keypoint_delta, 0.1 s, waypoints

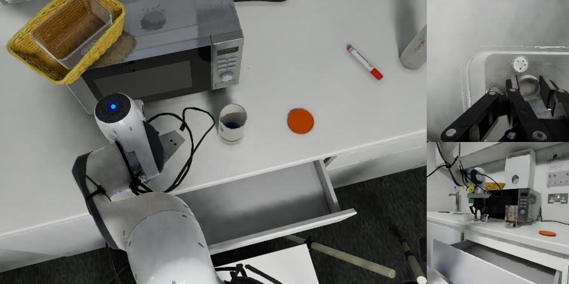R -189 1023 303, 0 100 0, -64 0 -77, 30. Camera 1050, 0 95 32, 100 0 0

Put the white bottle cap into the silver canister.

R511410500479500477517500523
